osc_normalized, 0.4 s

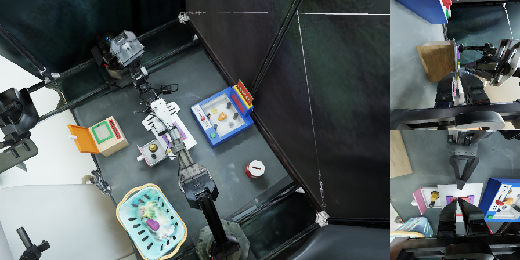R 37 68 133, 0 4 -100, 100 7 0, 0. L 43 97 95, 7 -100 0, 0 0 100, 4. Camera -33 -301 1193, 15 26 -95, 86 -50 0

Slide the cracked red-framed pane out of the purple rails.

[0.001, -0.001, -0.099, 0.000, 0.000, 0.000, 1.00, 0.000, 0.000, 0.000, 0.000, 0.000, 0.000, 1.00]
